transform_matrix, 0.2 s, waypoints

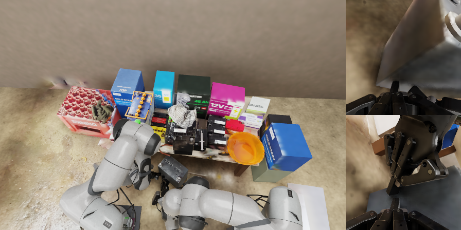R 313 141 80, 94 26 -23, 31 -33 89, 0. L 335 170 77, 33 -62 -71, -42 -77 48, 0. Camera -87 36 1490, 55 4 -83, 6 -100 -1
right matrix: -0.161 0.311 0.937 0.313 0.908 -0.325 0.264 0.141 0.387 0.893 -0.230 0.080; gripper: 0.000
left matrix: 0.845 -0.417 0.334 0.335 -0.138 -0.774 -0.618 0.170 0.516 0.477 -0.712 0.077; gripper: 0.000

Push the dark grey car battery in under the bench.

right matrix: -0.093 0.261 0.961 0.346 0.919 -0.349 0.184 0.117 0.383 0.900 -0.207 0.087
left matrix: 0.814 -0.406 0.415 0.373 -0.060 -0.770 -0.636 0.155 0.577 0.493 -0.651 0.096
